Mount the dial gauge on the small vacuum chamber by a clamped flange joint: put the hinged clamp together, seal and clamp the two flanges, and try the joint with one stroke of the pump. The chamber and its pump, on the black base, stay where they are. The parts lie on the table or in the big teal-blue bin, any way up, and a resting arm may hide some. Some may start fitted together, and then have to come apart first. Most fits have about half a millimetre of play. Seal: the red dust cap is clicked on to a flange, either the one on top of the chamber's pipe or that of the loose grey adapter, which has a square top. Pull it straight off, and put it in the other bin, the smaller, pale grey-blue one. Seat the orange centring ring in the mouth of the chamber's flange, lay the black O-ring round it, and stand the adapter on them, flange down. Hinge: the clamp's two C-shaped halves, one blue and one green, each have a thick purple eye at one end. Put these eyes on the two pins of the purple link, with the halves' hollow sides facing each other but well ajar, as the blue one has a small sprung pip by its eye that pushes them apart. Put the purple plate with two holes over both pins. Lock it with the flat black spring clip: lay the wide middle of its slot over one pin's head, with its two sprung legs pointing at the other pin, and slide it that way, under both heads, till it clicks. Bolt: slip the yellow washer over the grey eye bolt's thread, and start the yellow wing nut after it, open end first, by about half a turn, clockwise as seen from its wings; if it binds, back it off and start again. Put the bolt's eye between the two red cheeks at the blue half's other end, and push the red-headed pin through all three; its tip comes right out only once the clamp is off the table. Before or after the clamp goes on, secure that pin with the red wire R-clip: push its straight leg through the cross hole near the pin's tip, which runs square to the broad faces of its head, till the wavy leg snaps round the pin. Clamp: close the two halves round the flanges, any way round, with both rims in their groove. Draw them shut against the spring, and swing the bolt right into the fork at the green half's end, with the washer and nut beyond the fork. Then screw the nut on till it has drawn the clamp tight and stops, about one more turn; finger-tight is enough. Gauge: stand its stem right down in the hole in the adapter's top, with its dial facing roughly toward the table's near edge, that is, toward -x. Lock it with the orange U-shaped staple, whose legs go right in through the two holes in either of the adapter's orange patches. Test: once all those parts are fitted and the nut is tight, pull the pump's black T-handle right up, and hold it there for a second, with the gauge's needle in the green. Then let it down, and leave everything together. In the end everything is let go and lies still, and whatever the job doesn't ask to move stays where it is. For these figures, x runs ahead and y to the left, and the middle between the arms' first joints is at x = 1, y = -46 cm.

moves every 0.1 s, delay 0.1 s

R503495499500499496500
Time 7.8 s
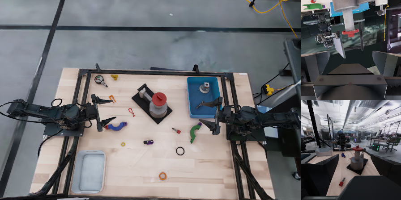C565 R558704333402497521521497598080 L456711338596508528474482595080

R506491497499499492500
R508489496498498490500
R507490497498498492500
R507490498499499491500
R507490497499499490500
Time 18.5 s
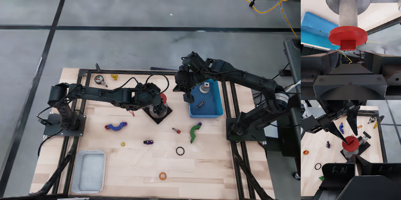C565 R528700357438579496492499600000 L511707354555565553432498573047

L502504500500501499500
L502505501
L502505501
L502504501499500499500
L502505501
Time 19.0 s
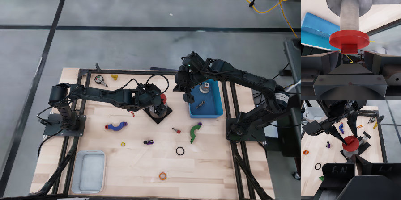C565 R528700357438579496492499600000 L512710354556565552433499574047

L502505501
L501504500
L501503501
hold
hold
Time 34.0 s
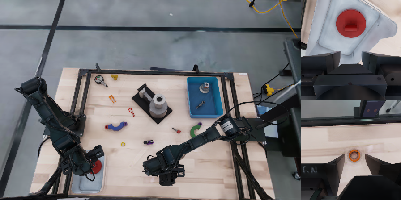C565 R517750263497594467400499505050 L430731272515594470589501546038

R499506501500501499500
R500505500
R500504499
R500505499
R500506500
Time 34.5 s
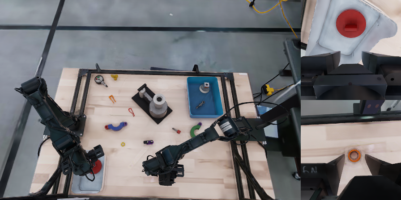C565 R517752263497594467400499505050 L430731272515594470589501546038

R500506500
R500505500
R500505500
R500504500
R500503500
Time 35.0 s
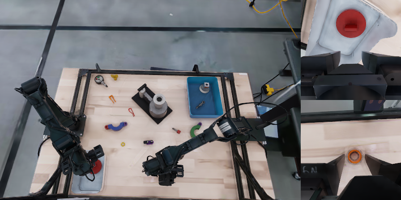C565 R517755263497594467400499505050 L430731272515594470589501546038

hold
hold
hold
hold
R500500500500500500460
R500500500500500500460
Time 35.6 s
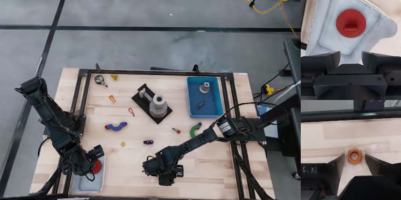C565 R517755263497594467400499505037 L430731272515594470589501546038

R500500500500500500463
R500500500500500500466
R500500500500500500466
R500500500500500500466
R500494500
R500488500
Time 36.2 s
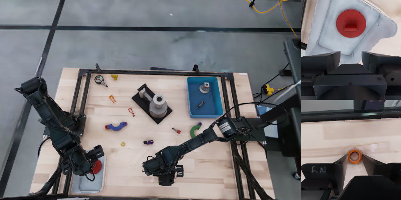C565 R517755263498595467400499505035 L430731272515594470589501546038

R500486500
R500486500
R501486500
R501484500
R500484499
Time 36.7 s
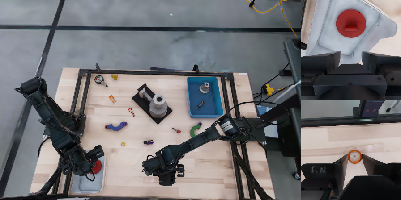C565 R517747263497595467400499505035 L430731272515594470589501546038

R500485499
R500492500
R500497500
hold
hold
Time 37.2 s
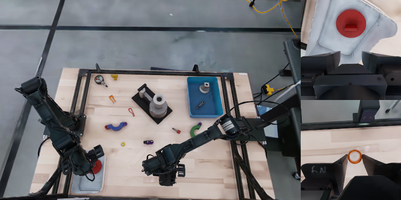C565 R517744263497595467400499505035 L430731272515594470589501546038

R497494509501504500490
R490479535501516500490
R484460569501531499490
R487447597501544499490
R498442610501551499490
R514444610501552499490
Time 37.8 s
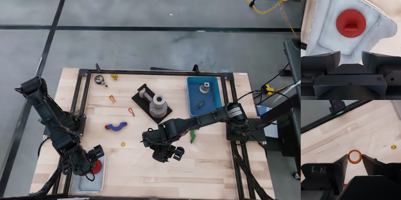C565 R513724298482595476419499558035 L430731272515594470589501546038

R524450598500548500490
R528462575500538500490
R521477545499524500490
R510491518500510500490
R502498503
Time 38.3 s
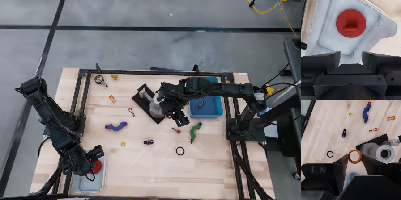C565 R523707330471595490463499593035 L430731272515594470589501546038

hold
hold
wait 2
R486502524500511501490
R464509569499532502490
R462513584498538502490
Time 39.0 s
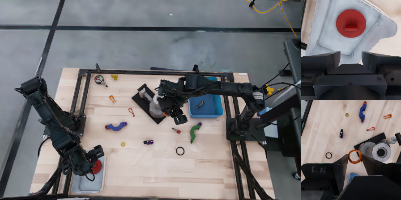C565 R517708341469595495480499598035 L430731272515594470589501546038

R480508549499522502490
R496503511500505500490
R499500497
hold
hold
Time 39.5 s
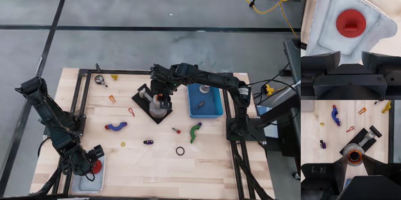C565 R512711353468595501500499600035 L430731272515594470589501546038

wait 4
R500503500
R501504501
R501505501
R500504501
R500503500
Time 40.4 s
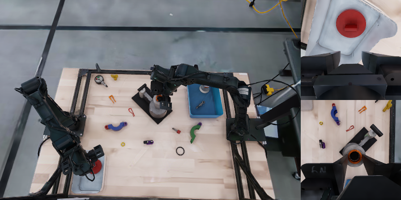C565 R512713354468595501500499600035 L430731272515594470589501546038

R500503500
R500504500
R500504500
R500502500
hold
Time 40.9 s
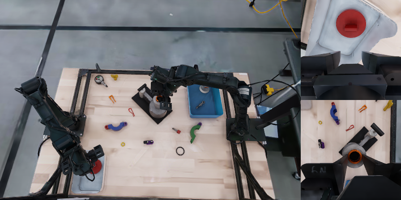C565 R512714354468595501500499600035 L430731272515594470589501546038

hold
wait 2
R500501500500499500514
R500501500500499500509
R500501499500499500507
hold
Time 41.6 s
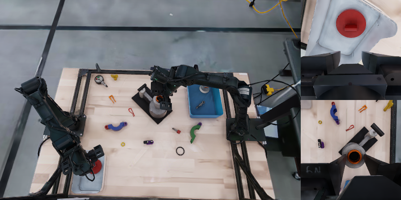C565 R512715354468595501499499600044 L430731272515594470589501546038

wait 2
R501494500
R502487500
R502484500
R502485499
R502485499
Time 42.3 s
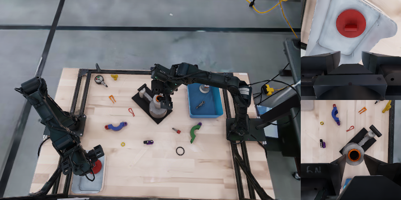C565 R513710354468595501499499600043 L430731272515594470589501546038

R502487500
R502485500
R502486500500500502500
R501484500501500503500
R501484499501500503500
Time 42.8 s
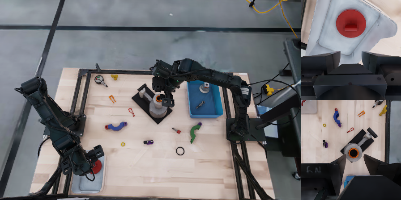C565 R513703354467594501499498600043 L430731272515594470589501546038

R502484499501500503500
R502484500501500503500
R501485500500500503500
R501485500500501503500
R502485500501501503500
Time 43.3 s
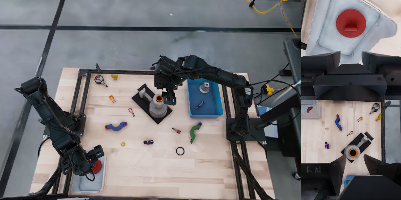C565 R514696354462593502499497600043 L430731272515594470589501546038

R502484500501500503500
R502484499501500503500
R501483499501500504500
R501484499501500504500
R501486500
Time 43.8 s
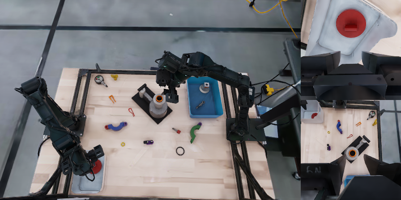C565 R514689353457590504499496600043 L430731272515594470589501546038

R501492500494512502500
R501496500487525502500
R500499500483531502500
R500499500483531502500
R500499500490518501500
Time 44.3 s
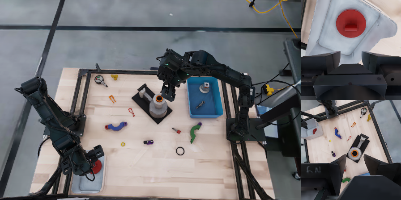C565 R514686353456590504536514592043 L430731272515594470589501546038

R501499500497506500500
hold
hold
hold
hold
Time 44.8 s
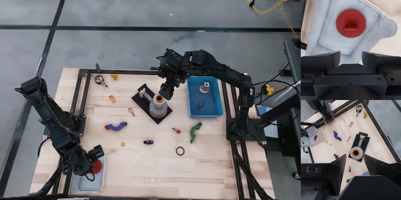C565 R515686353456590504541516590043 L430731272515594470589501546038

R498508492498500498500
R494530473493499493500
R494559448488498484500
R502582426485498476500
R518594412485498470500
R537596410489499466500
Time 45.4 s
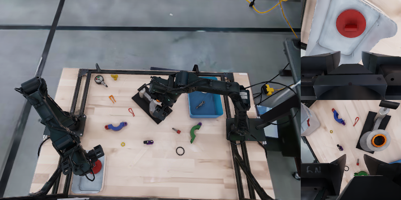C565 R516716325485598485545520587043 L430731272515594470589501546038

R552587418494500466500
R560572433498500469500
R555553453501501476500
R537532474502501485500
R514512490501500494500
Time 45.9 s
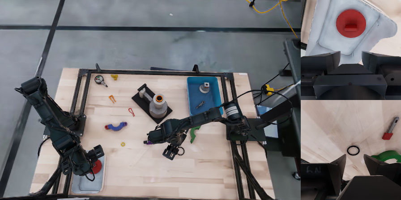C565 R542747295531593482550500586043 L430731272515594470589501546038

R502502498
hold
hold
hold
R500500501500501500518
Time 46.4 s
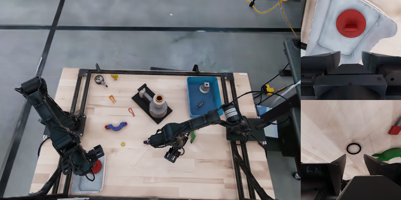C565 R543748294531593482550500587043 L430731272515594470589501546038

R500500500500500500518
R500500500500500500510
hold
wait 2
R500503500
R501506499
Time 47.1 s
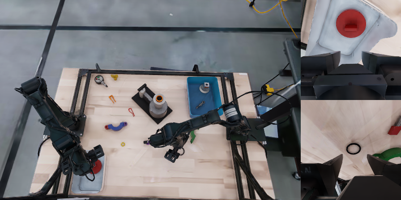C565 R543748294531593482550500586060 L430731272515594470589501546038

R501508499
R501507499
R501506500
R500505500
R500505499
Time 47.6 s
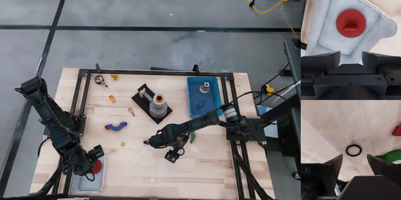C565 R543751294531593482550500587060 L430731272515594470589501546038

R501506499
R501504499
R500504499
R501505500
R501506500
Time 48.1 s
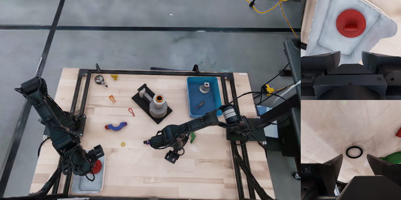C565 R543753294531593482550500587060 L430731272515594470589501546038

R501505499
R501505499
R501505499
R500504500
hold
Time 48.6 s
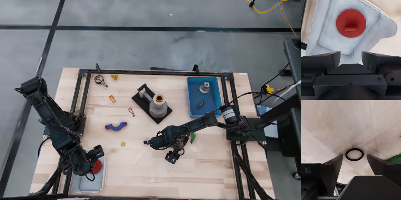C565 R544755294531593482550500587060 L430731272515594470589501546038

hold
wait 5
R500500500499500501460
R501501500499500500460
R501500500500499500460
R500500501500499500460
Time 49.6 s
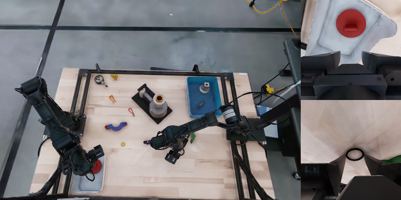C565 R544756293531593480550501586046 L430731272515594470589501546038

R500500501500500500460
R500500501501500500460
R500495501
R500488500
R500486500
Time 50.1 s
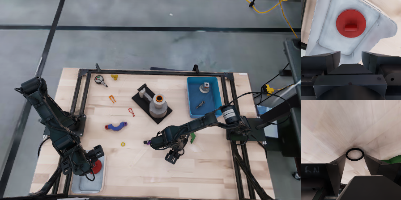C565 R544754293531593482550500587046 L430731272515594470589501546038

R500485500
R499484500
R499483500
R500483500
R500485500
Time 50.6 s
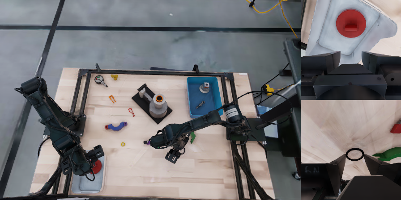C565 R543747294531593482550500587046 L430731272515594470589501546038

R500490500505518497490
R500496500510535494490
R499499500513544492490
R499499500513544492490
R500498500513544491490
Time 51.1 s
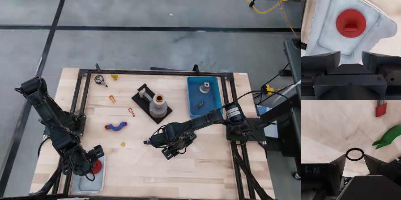C565 R543745293531593481586481547046 L430731272515594470589501546038

R500498500513544492490
R499499500513544492490
R500499500513544492490
R500498500508526495490
R499499499503508499490
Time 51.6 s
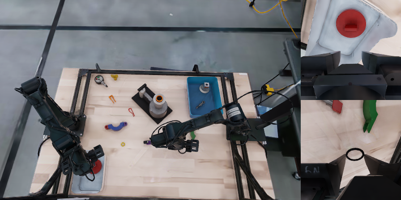C565 R543745293530594481591466475046 L430731272515594470589501546038

hold
hold
hold
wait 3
R490492507500505502490
R465473525500519509490
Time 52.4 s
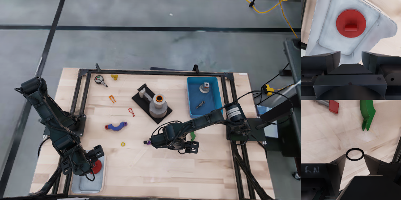C565 R541744293528594481591467475046 L430731272515594470589501546038

R440447552501535518490
R433425577501546523490
R445416589501548524490
R465423583500542521490
R483448556500527514490
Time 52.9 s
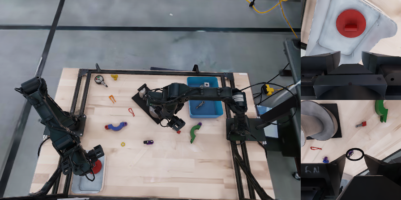C565 R514711330479596481557497418046 L430731272515594470589501546038

R495478523500511505490
R499496503
hold
hold
hold
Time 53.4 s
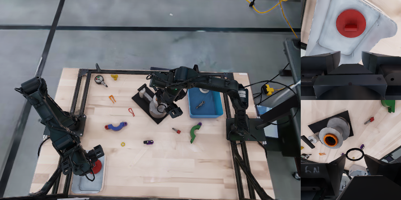C565 R512705335473595484549499413046 L430731272515594470589501546038

hold
R496505519500508502490
R491514553500523504490
R491515562499528505490
R496507535499516503490
R499501507500504501490
R499499498
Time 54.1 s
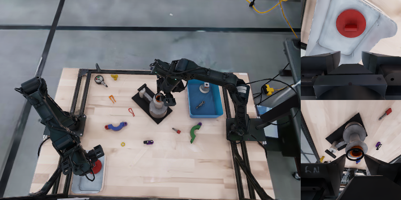C565 R510710354465593492523501403046 L430731272515594470589501546038

R500499500
hold
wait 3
R500501499
R500504499
R500505499
